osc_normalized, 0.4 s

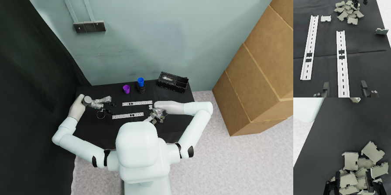R 359 -126 66, 11 8 -99, 85 50 13, 46. L 448 218 157, 1 -70 -71, -100 -1 -1, 59. Camera -177 -25 1336, 52 -3 -85, -10 -100 -2

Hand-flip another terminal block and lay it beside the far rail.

[0.009, 0.007, -0.100, 0.025, -0.066, -0.002, -0.17, -0.002, -0.001, -0.007, 0.000, 0.000, 0.000, -0.69]
